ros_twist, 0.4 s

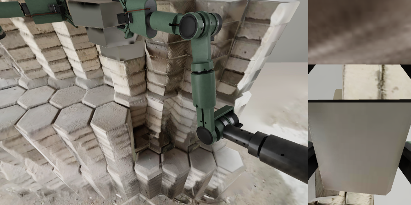R 722 97 1439, 79 61 -5, 3 5 100, 74. L 831 239 1447, 47 -88 -3, 1 4 -100, 73. Base. Head -4 42. Camera 103 -7 1548, 75 -4 -66, -5 -100 0

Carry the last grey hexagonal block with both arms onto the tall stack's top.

right_twist: {linear: {x: -0.001, y: 0.004, z: 0.000}, angular: {x: 0.00, y: 0.01, z: 0.01}}
right_gripper: {position: 0.061}
left_twist: {linear: {x: 0.002, y: 0.004, z: 0.002}, angular: {x: 0.00, y: 0.00, z: 0.00}}
left_gripper: {position: 0.060}
cmd_vel: {linear: {x: 0.000, y: 0.000}, angular: {z: -0.006}}
head: {pan: 0.00, tilt: 0.00}
